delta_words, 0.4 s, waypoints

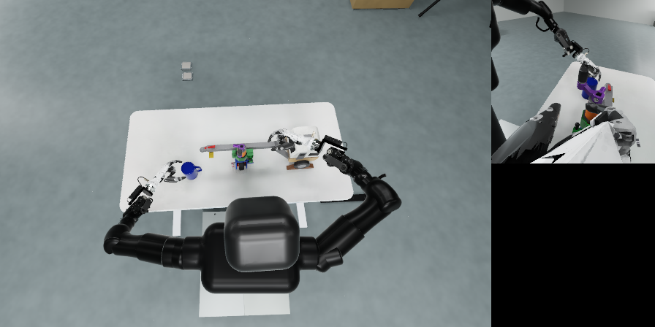R 115 895 413, -91 27 -30, -34 -9 94, 31, tips -17 118 199, -17 166 214, -29 117 165, -49 121 160, -70 124 156. L -297 1123 383, 93 25 26, -27 -1 96, 74, tips 17 84 205, 18 186 205, 30 114 158, 51 119 153, 72 125 149. Camera 1207, 1 94 35, 100 -1 0

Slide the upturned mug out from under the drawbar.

R right 0 open 6t500501500i500499500 L left 23 up 33 near 7 tipaway 0 open 6t500500500i500500500m500500500
